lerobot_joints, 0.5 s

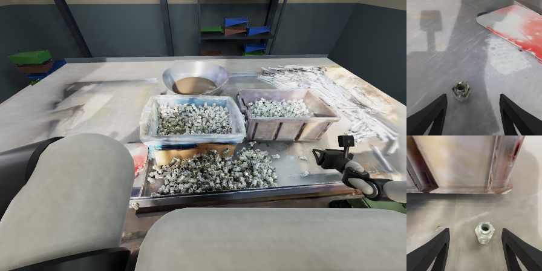R joints -31 72 -74 -76 81 -35 -5, 485 -457 32, 91 3 -41, 3 -100 -1, 54. L joints -8 81 -48 -57 81 -42 -60, 380 546 35, 75 -46 -48, -51 -86 3, 55. Torso joints 705. Base. Camera 62 58 565, 70 0 -72, 0 -100 0
{"right_j1.pos": -30.9, "right_j2.pos": 71.8, "right_j3.pos": -73.7, "right_j4.pos": -76.4, "right_j5.pos": 81.5, "right_j6.pos": -35.5, "right_j7.pos": -5.1, "right_grip.pos": 60, "left_j1.pos": -7.6, "left_j2.pos": 80.9, "left_j3.pos": -47.6, "left_j4.pos": -56.9, "left_j5.pos": 81.4, "left_j6.pos": -41.6, "left_j7.pos": -60.0, "left_grip.pos": 61, "t1.pos": 704.6, "forward.pos": 0.0, "left.pos": 0.0, "turn_left.pos": 0.0}

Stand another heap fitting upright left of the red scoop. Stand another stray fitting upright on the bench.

{"right_j1.pos": -32.7, "right_j2.pos": 75.6, "right_j3.pos": -74.8, "right_j4.pos": -78.7, "right_j5.pos": 80.9, "right_j6.pos": -34.6, "right_j7.pos": -10.5, "right_grip.pos": 62, "left_j1.pos": -16.3, "left_j2.pos": 88.9, "left_j3.pos": -52.0, "left_j4.pos": -65.9, "left_j5.pos": 65.5, "left_j6.pos": -36.7, "left_j7.pos": -60.4, "left_grip.pos": 62, "t1.pos": 704.6, "forward.pos": 0.0, "left.pos": 0.0, "turn_left.pos": 0.0}
